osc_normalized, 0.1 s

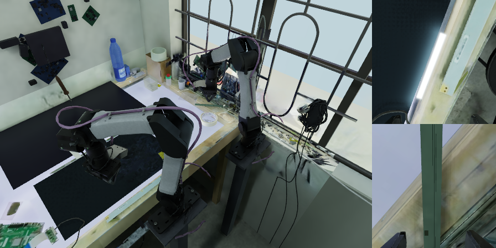R 339 -338 55, 6 -2 -100, 67 -74 5, 36. L 189 351 157, -1 0 -100, -94 -34 1, 39. Camera -330 493 856, 52 -51 -69, -70 -72 0

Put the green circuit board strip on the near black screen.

[0.002, -0.001, -0.032, -0.004, 0.013, -0.010, 0.20, 0.000, 0.000, 0.000, 0.000, 0.000, 0.000, 0.13]
